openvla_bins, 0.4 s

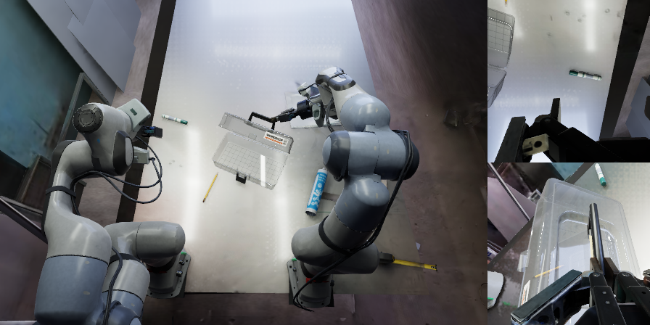R 130 -184 1205, -88 24 41, 31 -36 88, 11. L -340 -99 971, 2 0 100, -100 -4 2, 88. Camera 1214, 1 -46 -89

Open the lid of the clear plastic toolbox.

128 128 127 128 129 127 1 128 128 128 128 128 128 255
